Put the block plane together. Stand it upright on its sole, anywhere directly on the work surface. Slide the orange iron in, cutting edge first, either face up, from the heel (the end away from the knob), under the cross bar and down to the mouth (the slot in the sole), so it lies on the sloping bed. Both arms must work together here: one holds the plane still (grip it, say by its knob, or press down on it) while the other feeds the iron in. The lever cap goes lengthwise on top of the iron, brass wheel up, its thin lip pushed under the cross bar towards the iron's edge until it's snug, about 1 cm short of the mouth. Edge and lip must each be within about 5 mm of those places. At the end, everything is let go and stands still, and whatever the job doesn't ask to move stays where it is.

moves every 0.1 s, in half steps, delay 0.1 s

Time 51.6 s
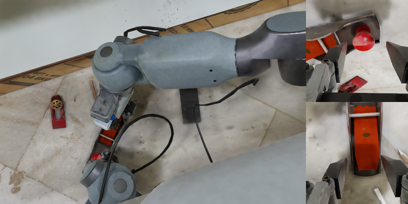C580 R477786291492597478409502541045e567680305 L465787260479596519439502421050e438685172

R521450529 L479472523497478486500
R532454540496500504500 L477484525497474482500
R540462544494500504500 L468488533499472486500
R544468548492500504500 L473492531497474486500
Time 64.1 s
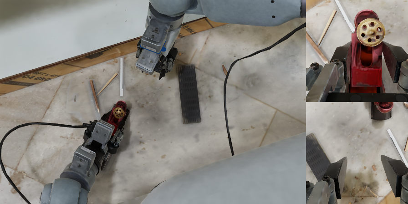C580 R500767314486593466408501540045e590659319 L478786292532563571591500458037e453686165

L491508486
L491508488
L491508488
L493508486
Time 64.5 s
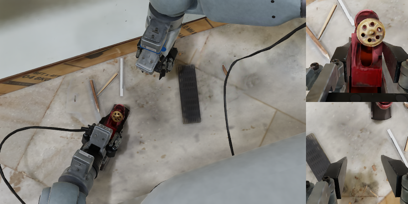C580 R500767314486593466408501540045e590659319 L477787290532563571591500458037e452685164

L493510486
L493510486
L491510486
L493508488
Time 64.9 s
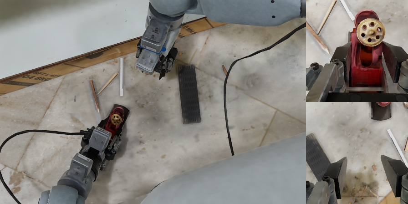C580 R500767314486593466408501540045e590659319 L476789288532563571591500458037e452685164

L491508488
L491508486
L491510484
L493508486
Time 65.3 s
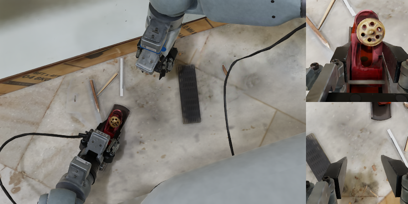C580 R500767314486593466408501540045e590659319 L475789286532563571591500458037e452684163

L494506490
L496506492
L496504494
L496504494
L496504494
L496504494
L496504494
L496504494
L498504496
L498504496
L498504498
L498502498
L498502498
L498502498
L498502498500500500514
L498502498500500500512
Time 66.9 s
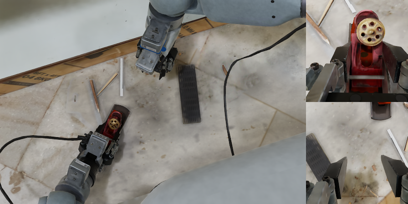C580 R500767314486593466408501540045e590659319 L474790285532563571591500459037e452684163

L498502498500500500510
L506492508
L506492510
L504494508
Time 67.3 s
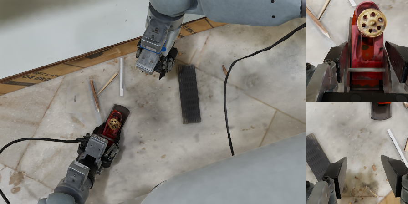C580 R500767314486593466408501540045e590659319 L474791284532564570591500459048e451683162

L504496506
L504496504
L502498502
hold
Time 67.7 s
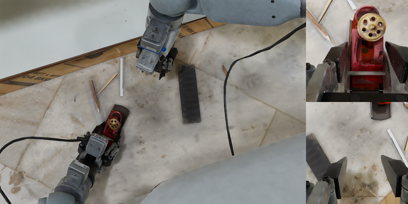C580 R500767314486593466408501540045e590659319 L474791285532563571591500459048e451683162

hold
L496476490
L491450478
L487438471
L487436471
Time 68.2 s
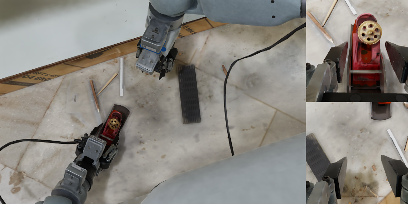C580 R500767314486593466408501540045e590659319 L473784282532563571591500459048e450680158

L489436473
L487438473
L493462484
L498486494
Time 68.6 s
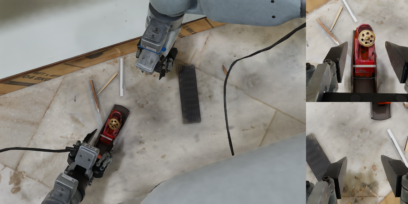C580 R500767314486593466408501540045e590659319 L471773278532563571591500459048e447672151

hold
L498502496
L498502496
L498502496
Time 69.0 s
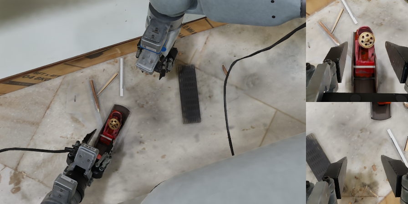C580 R500767314486593466408501540045e590659319 L471772277532563571591500459048e447671150

L498502496
hold
hold
hold
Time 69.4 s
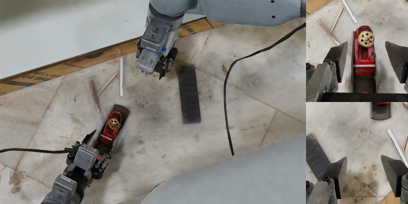C580 R500767314486593466408501540045e590659319 L471772277532563571591500459048e447670150

hold
hold
hold
hold
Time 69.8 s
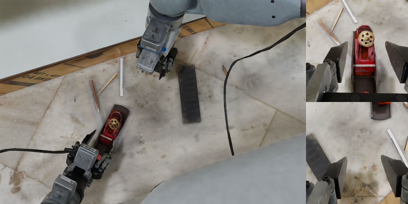C580 R500767314486593466408501540045e590659319 L470772277532563571591500459048e447670150

hold
hold
hold
hold
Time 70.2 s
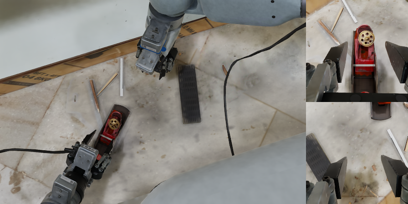C580 R500767314486593466408501540045e590659319 L470772277532563571591500459048e447670150

done
